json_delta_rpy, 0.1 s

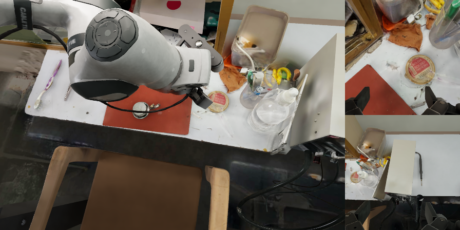R 343 -529 380, 47 0 -88, -2 -100 -2, 89. L 502 -181 72, 25 -29 -93, -68 -73 4, 89. Camera 269 -209 594, 27 15 -95, 17 -98 -10

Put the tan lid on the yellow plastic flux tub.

{"left": {"position": {"x": -5.5, "y": -13.6, "z": -4.0}, "rotation": {"roll": -0.1, "pitch": -0.8, "yaw": -1.6}, "grip": 0.99}}
